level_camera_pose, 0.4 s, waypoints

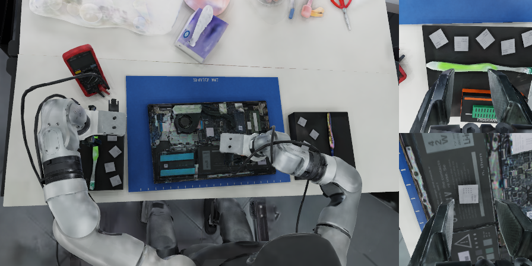R 252 801 121, -25 97 3, 9 0 100, 40. L -93 733 142, 25 97 -1, 3 -2 -100, 34. Camera 858, 19 96 20, 98 -19 0
R563700280475597503509500600040 L477683286525597499503498400034

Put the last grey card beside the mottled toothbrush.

R563706279474597500508502600040 L477683286525597499503498400035
